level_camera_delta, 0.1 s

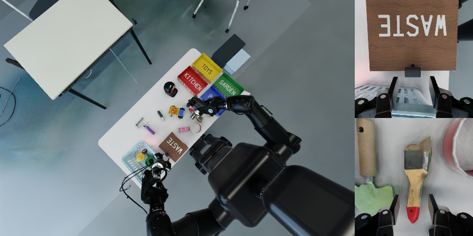R 150 996 137, 1 100 0, -66 0 -75, 46. L -84 880 -192, 18 97 18, 73 0 -69, 47. Camera 1047, 0 100 10, 100 0 0

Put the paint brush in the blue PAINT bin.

R500506501500500500501 L500500500500500500501
